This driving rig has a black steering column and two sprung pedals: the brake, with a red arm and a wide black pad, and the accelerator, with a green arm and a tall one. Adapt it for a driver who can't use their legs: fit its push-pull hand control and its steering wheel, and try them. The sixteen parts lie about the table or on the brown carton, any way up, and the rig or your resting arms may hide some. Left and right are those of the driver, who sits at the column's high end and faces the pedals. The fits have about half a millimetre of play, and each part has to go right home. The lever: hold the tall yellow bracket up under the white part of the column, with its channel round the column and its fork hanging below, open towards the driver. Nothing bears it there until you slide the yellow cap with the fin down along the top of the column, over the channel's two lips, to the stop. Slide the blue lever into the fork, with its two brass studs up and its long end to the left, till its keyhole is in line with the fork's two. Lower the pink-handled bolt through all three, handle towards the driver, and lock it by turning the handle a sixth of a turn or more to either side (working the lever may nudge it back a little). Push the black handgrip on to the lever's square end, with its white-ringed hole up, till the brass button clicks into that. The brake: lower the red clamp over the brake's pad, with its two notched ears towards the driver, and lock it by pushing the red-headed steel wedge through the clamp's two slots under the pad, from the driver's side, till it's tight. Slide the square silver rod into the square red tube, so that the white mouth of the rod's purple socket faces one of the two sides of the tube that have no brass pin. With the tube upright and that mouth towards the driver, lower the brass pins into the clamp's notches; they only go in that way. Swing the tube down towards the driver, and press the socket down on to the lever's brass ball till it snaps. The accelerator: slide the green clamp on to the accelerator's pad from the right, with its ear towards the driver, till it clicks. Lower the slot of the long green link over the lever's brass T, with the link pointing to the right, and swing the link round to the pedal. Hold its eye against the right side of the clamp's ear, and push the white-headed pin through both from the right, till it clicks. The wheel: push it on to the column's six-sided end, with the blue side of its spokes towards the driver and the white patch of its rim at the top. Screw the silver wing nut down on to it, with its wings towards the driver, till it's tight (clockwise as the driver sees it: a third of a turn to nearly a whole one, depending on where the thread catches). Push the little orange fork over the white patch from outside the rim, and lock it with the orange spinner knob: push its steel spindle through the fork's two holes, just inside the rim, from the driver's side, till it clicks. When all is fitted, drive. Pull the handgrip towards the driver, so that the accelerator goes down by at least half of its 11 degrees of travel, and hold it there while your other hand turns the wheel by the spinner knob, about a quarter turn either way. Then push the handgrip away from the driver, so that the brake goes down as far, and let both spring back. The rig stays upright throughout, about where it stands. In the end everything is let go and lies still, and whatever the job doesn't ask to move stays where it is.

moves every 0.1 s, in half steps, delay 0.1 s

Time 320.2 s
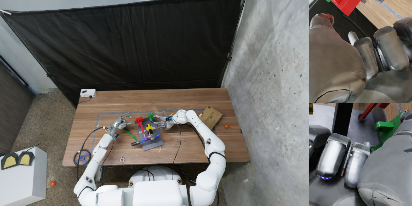C556 R493819424402509517495403522069e583757341 L446814423594525525470521593036e393781291

R565496490 L506438497500502500500
R564500494 L504442497
R527514524510500498500 L502468498
R494522544514500497500 L500494498
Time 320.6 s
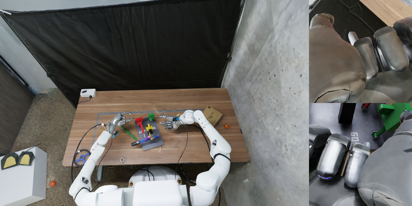C556 R504819424402509517494402520069e588756338 L447803423594525524471520594036e389777289

R482520546512500498500 L502504498
R483514540510498498500
R485514531508500499500
R484512523506500499500
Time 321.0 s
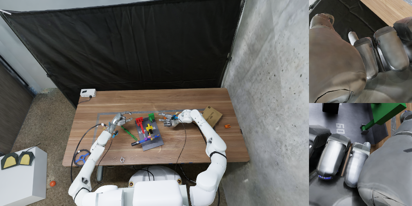C556 R502822432402509517493401512069e583756342 L447802423594525524471520594036e389777288

R487510519506500499500
R489508516
R490508514504500499500
R492508512
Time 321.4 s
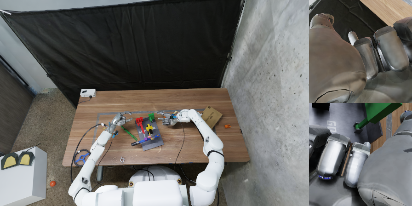C556 R499824436402508518493401508069e579756344 L447802423594525524471520593036e389777288

R492508512
R492506512504500497500
R493504507
R496504503
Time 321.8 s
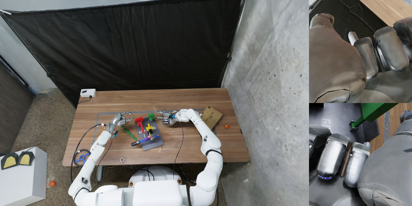C556 R498825438402509518492401506069e576756345 L447802423594525524471520593036e389777288

R498504498
hold
hold
R500502500500498500460
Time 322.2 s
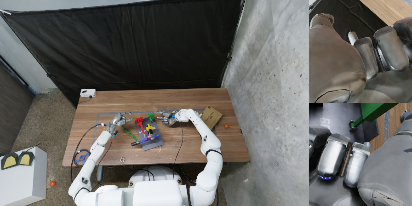C556 R498825438402509518492400506069e576756345 L447802423594525524471520593036e389777288

R500502500500498500460
R498500500500500500460
R498500500500500500473
R500498498500500502487
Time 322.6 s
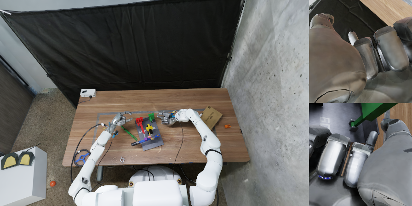C556 R498825438402509517492401506007e575756345 L447802423594525524471520593036e389777288

R502500500
hold
hold
hold
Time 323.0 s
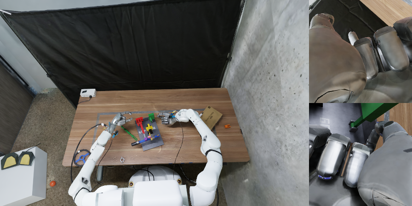C556 R498825438402508517492400506000e576756345 L447802423594525524471520593036e389777288

hold
R494500501
R490502502
R486502501
R488502502
R488500502
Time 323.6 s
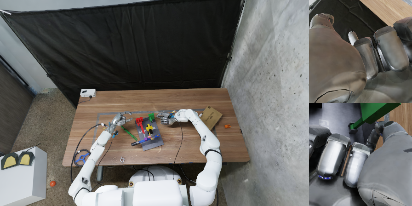C556 R496826438402508517493400506000e574756345 L447802423594525524471520593036e389777288

R488500502
R488500502
R488500502
R488500502500498498500
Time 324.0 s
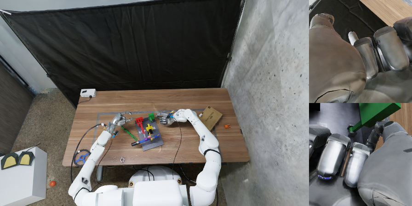C556 R494826439402508517493400506000e573756346 L447802423594525524471520593036e389777288

R488500502
R488498500
R487500496
R487500496
